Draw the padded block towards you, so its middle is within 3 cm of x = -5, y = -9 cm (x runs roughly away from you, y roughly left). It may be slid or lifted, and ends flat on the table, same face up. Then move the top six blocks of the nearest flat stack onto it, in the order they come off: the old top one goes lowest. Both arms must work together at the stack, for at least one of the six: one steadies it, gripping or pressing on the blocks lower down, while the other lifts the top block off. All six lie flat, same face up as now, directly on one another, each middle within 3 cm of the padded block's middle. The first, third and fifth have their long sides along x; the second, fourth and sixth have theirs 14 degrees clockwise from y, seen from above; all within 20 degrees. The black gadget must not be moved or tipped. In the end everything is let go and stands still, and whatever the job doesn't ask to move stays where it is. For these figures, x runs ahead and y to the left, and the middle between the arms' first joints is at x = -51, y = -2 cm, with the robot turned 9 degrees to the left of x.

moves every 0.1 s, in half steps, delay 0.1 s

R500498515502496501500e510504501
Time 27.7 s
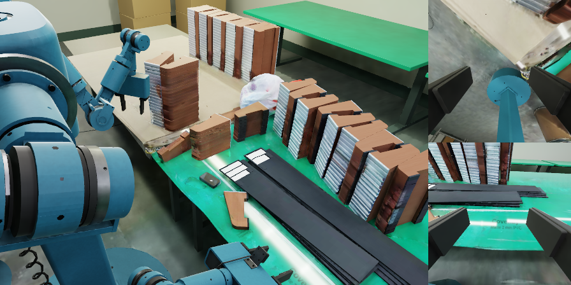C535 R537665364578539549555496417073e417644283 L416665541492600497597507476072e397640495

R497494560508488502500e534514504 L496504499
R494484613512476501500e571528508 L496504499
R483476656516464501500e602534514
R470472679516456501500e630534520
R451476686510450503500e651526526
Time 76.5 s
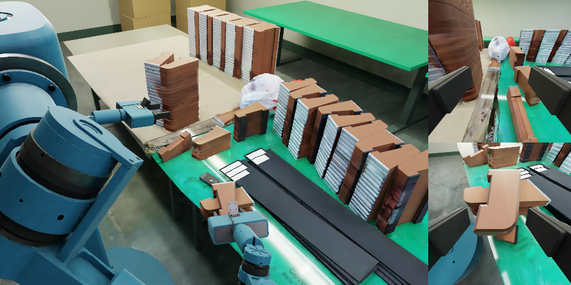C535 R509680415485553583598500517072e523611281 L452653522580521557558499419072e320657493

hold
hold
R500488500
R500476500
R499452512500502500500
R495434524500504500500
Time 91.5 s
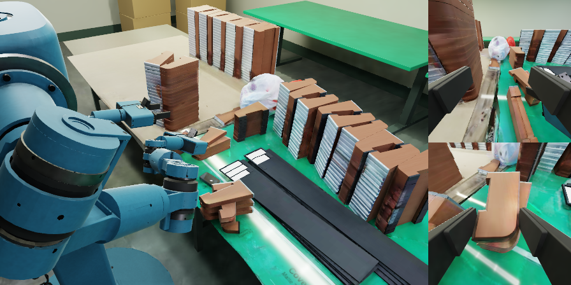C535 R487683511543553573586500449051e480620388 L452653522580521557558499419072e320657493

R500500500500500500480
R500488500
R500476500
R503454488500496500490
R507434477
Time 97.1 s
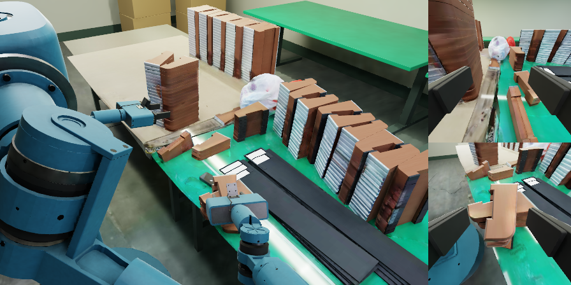C535 R509662416488553584599500514072e531597281 L452653522580521557558499419072e320657493

R508456473
R507474483
R502488492
R501496498
hold
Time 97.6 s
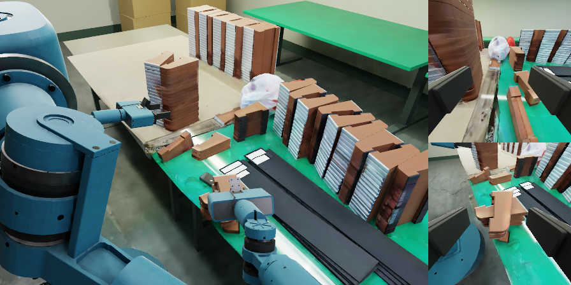C535 R510654411488553584599500514072e532588276 L452653522580521557558499419072e320657493

hold
hold
hold
hold
hold
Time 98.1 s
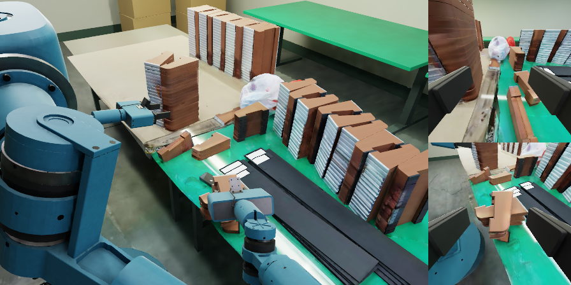C535 R510654411488553584599500514072e532588276 L452653522580521557558499419072e320657493

hold
hold
hold
hold
hold
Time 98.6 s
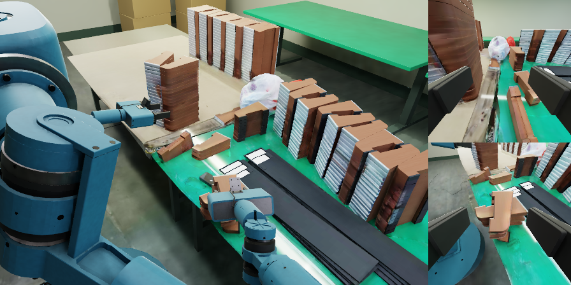C535 R510654411488553584599500514072e532588276 L452653522580521557558499419072e320657493

hold
hold
hold
hold
hold
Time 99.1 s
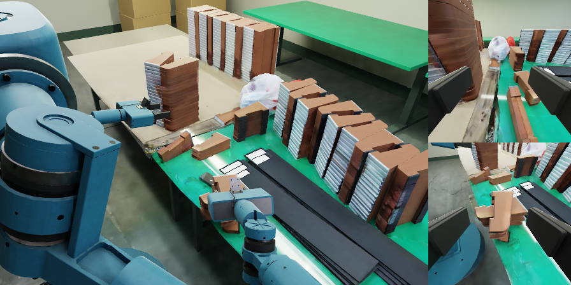C535 R510654411488553584599500514072e532588276 L452653522580521557558499419072e320657493

done
